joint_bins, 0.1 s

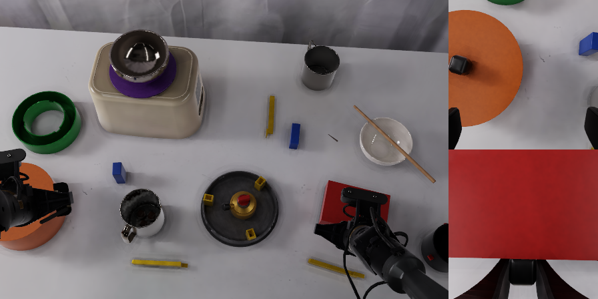R joints 13 91 -36 -22 24 49, 283 -235 37, 34 -7 -94, -18 -98 0, 20. L joints 14 67 -49 -4 53 4, 261 361 186, 39 9 -92, 24 -97 1, 99. Camera 5 6 981, 43 3 -90, 7 -100 0

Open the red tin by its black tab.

126 123 123 136 137 118 49 128 128 128 128 128 128 255
